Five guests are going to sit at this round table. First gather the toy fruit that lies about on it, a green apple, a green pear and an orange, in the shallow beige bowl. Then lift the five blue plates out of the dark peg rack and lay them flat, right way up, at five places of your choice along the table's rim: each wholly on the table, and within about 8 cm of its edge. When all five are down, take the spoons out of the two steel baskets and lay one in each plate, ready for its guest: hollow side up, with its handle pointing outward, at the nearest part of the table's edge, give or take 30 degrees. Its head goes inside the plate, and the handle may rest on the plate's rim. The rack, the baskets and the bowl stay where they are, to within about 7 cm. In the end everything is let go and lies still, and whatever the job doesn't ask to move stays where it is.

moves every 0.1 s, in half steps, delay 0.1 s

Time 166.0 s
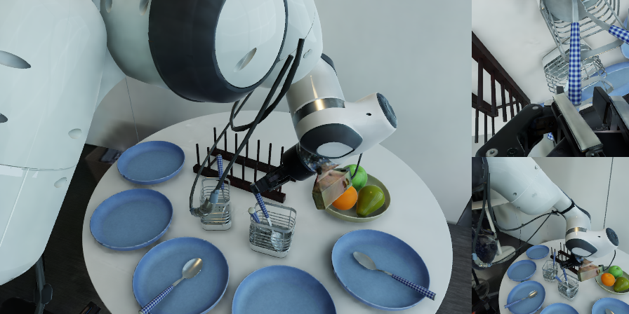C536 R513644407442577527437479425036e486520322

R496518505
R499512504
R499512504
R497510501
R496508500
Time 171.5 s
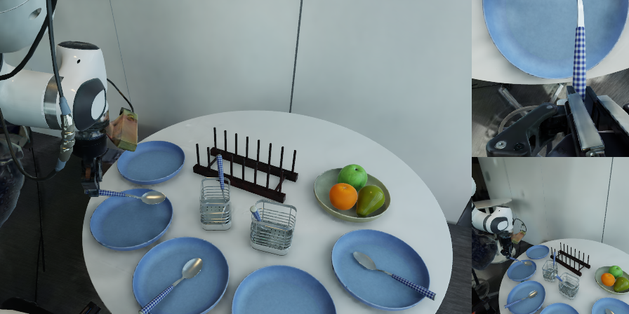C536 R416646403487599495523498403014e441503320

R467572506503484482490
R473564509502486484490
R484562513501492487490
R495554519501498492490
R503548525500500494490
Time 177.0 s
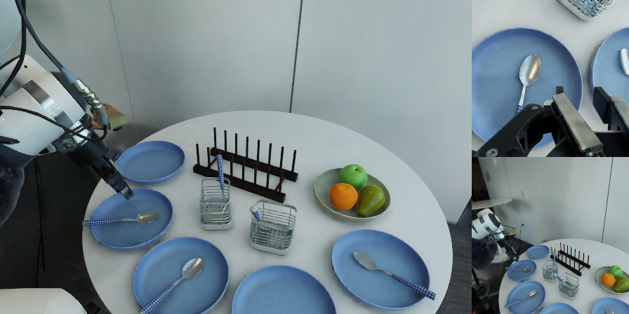C536 R439642401544590507557478421037e434501316

R565478521504478467500
R550482520504482474500
R554486528505482472500
R559488536504478469500
R545492533504482474500
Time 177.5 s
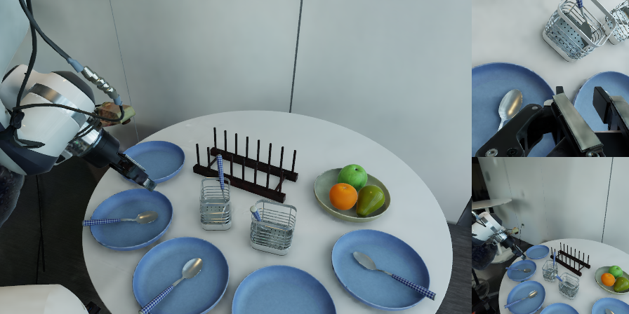C536 R454638405560579516562468429037e434501316

R548498541503482471500
R553502551502478467500
R541504548503482471500
R545508561504480469500
R549508571505478465500
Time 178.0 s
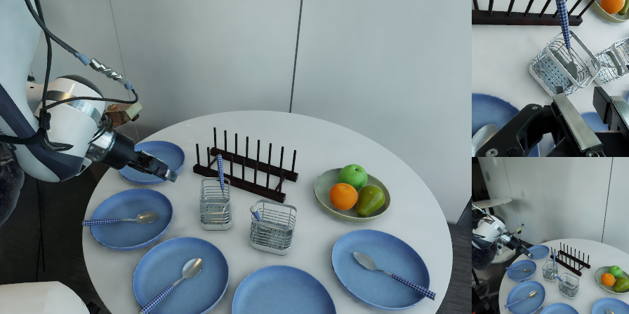C536 R464636409569568524564458436037e433503318

R539508565505482472500
R542514568505482470500
R539514569505480470500
R537514569505480470500e479548552
R531518562503484475500e483548549
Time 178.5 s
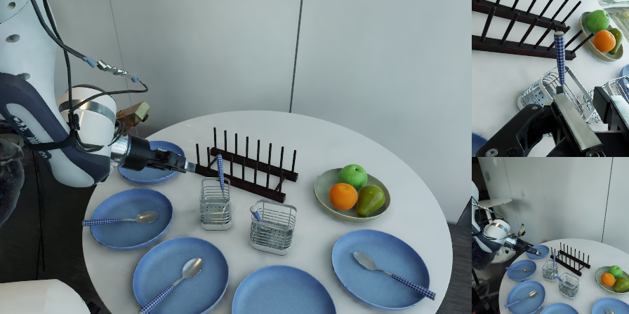C536 R475636418577553536563447444037e431508324

R525522555503488482500
R524522548503492486500
R522520543503492488500
R519520538502494490500
R514518536502494490500
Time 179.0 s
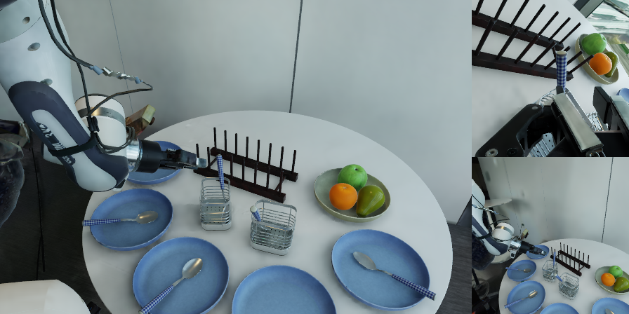C536 R480638423579546541562442447037e430512328

R513518533503494493500
R513516533503494493500
R513516531503496493500
R509516527502496494500
R503514525
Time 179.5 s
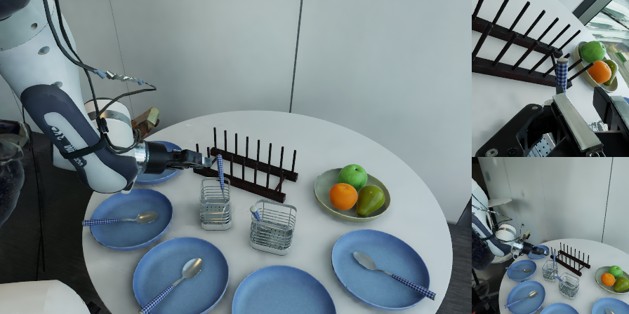C536 R483639426579543543561440448037e430514331

R499514523
R498512521
R496512520
R497512518
R498510516
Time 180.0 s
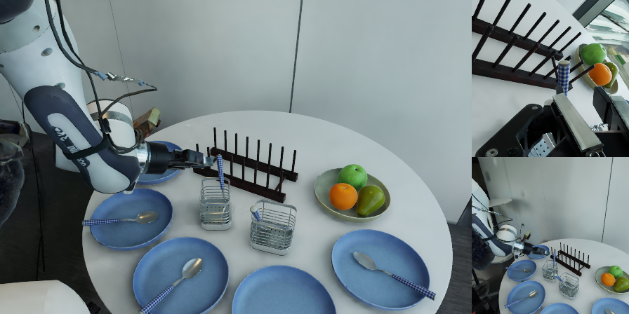C536 R483640427579542544561440448037e430515332

R497508512
R497504507
hold
hold
R499496497
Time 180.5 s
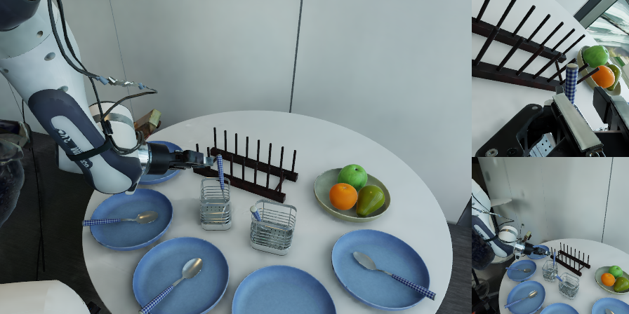C536 R483641429579542544560439448037e429517333

R499496497
R499498497
R497498497
R497498497
R499498497
R500498496
R500498496
R500498496
R500498496
R500498496
R500498496
R500498496
R500498496
R500498496
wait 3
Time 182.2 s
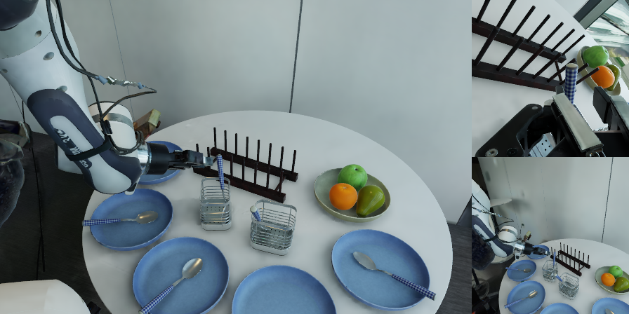C536 R483641429579541544560439448037e429517333

hold
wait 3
R519512512
R537524521499496502500
R547530529
R553538536
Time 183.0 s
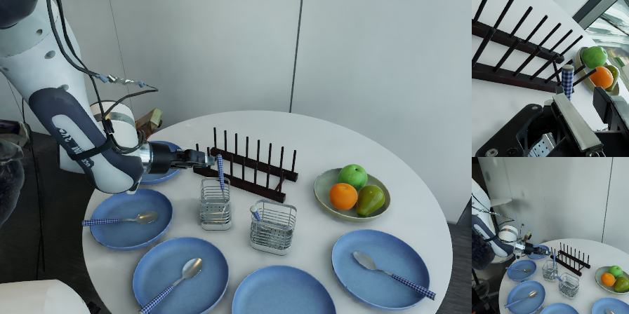C536 R486640429579541545561439449037e430517333

R545540537
R534538539
R520534536
R510528530
R507526526
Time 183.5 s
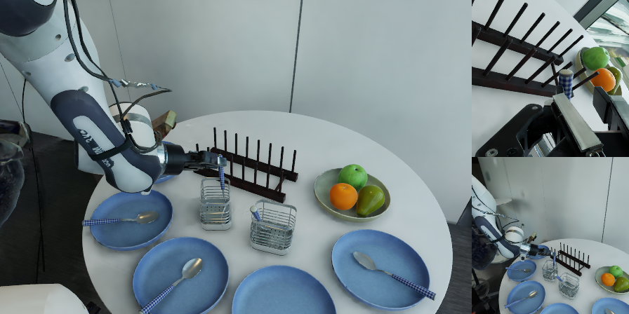C536 R492643431579542545561439449037e432520336

R506522524
R506522522
R506522522
R506520517499498502463
R506516513500500500463
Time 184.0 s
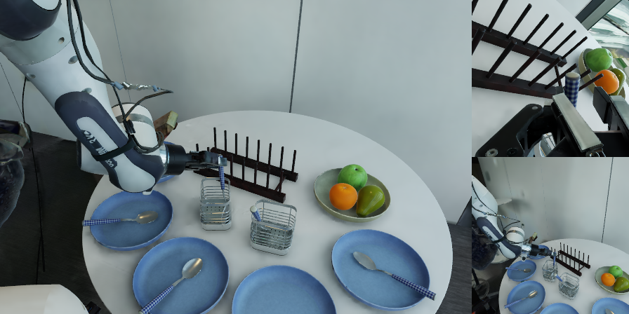C536 R492645433579542545562440449033e432521337

R502510507500500500467
R499504504500500500477
R492476503500500500485
R490452504500500500486
R489424506500500500486
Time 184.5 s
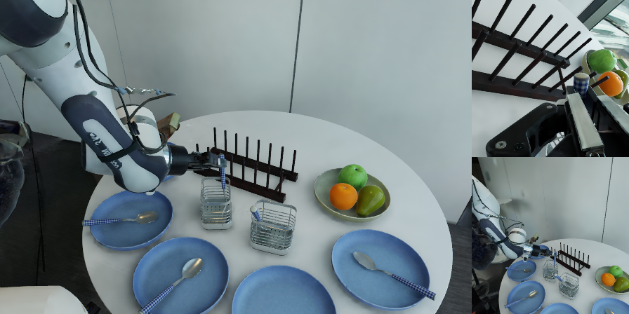C536 R492645435578542546562440449015e432522338

R487400506
R485384500
R486380492
R484370481495506502490
R484360470495508502490
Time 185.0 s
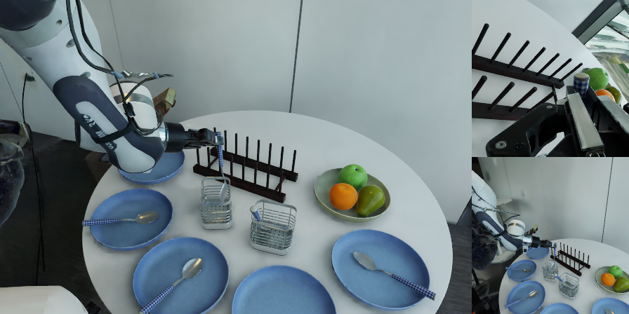C536 R491628442578540549563441449015e434515332

R495374436504520506490
R507392402513530510490
R516428373521538513490
R522456358525542514490
R515478381519532512490
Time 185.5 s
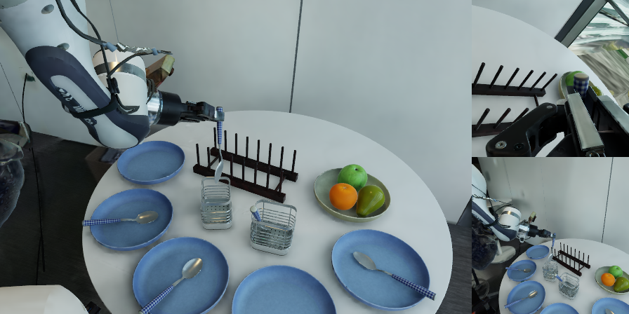C536 R493611434582540542558451434015e437505321

R515488381519534512490
R517492380523538513490
R513492397518532509490
R515494392520534510490
R518496384523538511490
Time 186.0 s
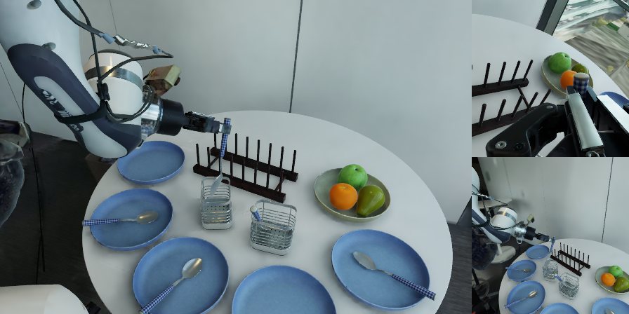C536 R497611421585541534549464421015e438501316

R514496400520532510490
R514500394522532511490
R516502388525536514490
R511500401517530511490
R513502396519534512490
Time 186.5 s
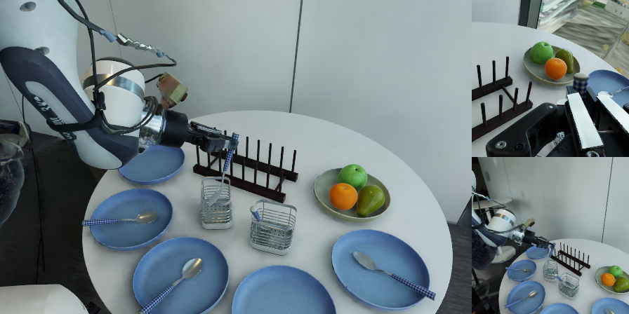C536 R502614408587542524535482408015e440499312

R516504388523538511490
R512502404520532510490
R515508396522534511490
R518510389525538514490
R515506403519532512490
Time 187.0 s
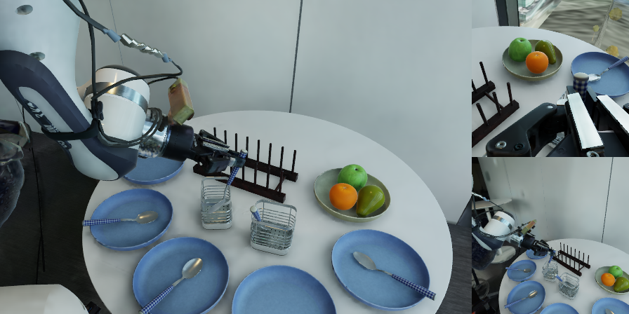C536 R506617396588545516519498402015e441497309

R517510397521534513490
R517514393525536514490
R511510407518530514490
R511516401520532514490
R511520395525536518490
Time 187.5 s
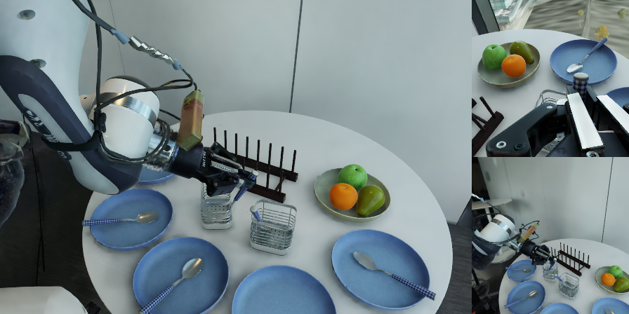C536 R510620385588547508503511401015e443496306

R507516410519530516490
R510520405521532517490
R510524399525536518490
R504520413521530517490
R504524407523532518490
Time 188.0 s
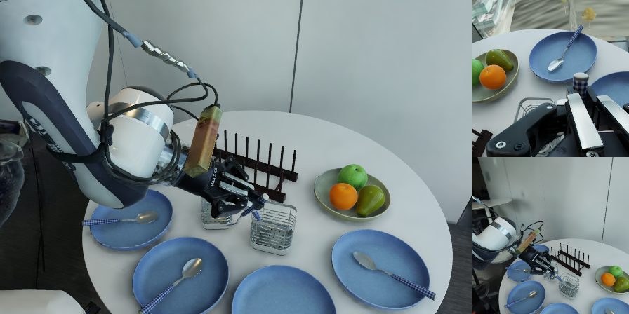C536 R515625371585553499483526405015e446494303

R506526403527536519490
R503520417520528514490
R505524412522530515490
R506528408526534517490
R502522423522526515490
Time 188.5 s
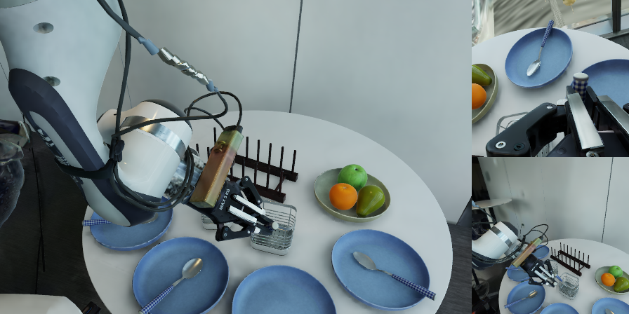C536 R518631360580560492463538415015e450493301

R507524417525528514490
R509526413528532515490
R503520426523526513490
R505524422525528514490
R505530418526530515490
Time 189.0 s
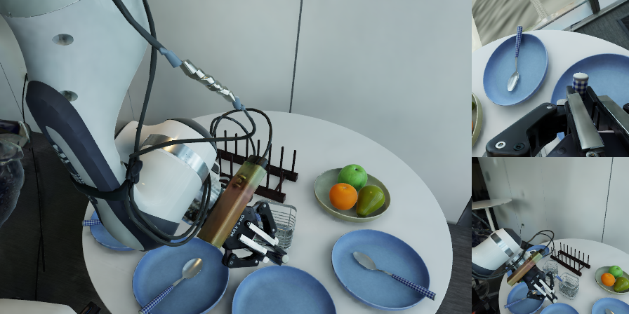C536 R523637348574567488447546429015e453493299

R499522431521524513490
R504530424523528513490
R505536422527532513490
R502528436523526511490
R505538429523528511490
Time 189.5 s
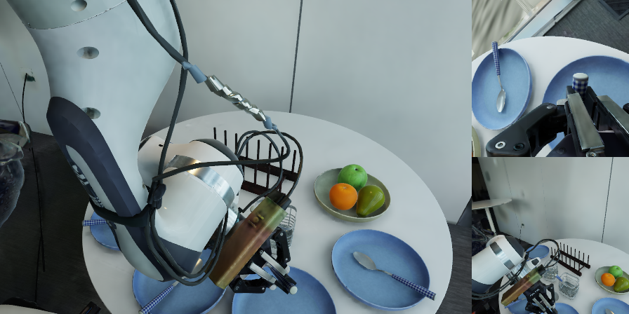C536 R526643337566574487432552448015e457493298

R507546428525532512490
R502540441520526510490
R505550438519528512490e527516530
R507556445522528511490e532524543
R510554452520526510490
